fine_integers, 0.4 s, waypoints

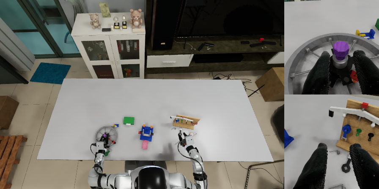R 272 -241 161, 89 25 -38, 27 -96 1, 28. L 288 321 55, 98 -4 -20, -4 -100 -1, 28. Camera 28 42 1169, 49 -1 -87, -1 -100 0
27221,-24102,16128,-24728,-3571,-16571,2791,28822,32102,5507,24182,-545,19722,2813

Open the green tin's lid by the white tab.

27220,-24101,16126,-24717,-3580,-16573,2870,25570,28318,6754,23540,-1655,19237,2300
